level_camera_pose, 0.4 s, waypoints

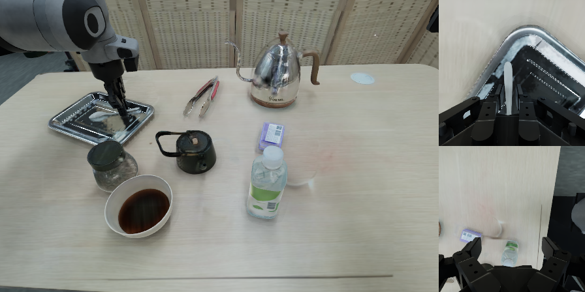R 241 87 212, 1 100 1, 2 1 -100, 85. L -296 381 518, -4 100 -1, 20 0 -98, 19. Camera 403, -2 73 68, 100 2 0
R560522303501600501502501400085 L426595380496600499520500402019

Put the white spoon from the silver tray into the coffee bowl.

L426589379497600499519500402000
